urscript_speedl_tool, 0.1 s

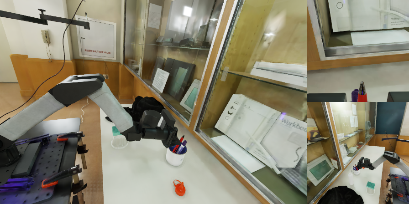R 172 407 460, 95 20 26, 27 -1 -96, 9. Camera 527, 5 41 91, 99 -13 0

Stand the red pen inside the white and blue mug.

speedl(in_tool([-0.021, 0.000, -0.006, -0.01, -0.03, 0.01]), a=5)
rq_move(246)
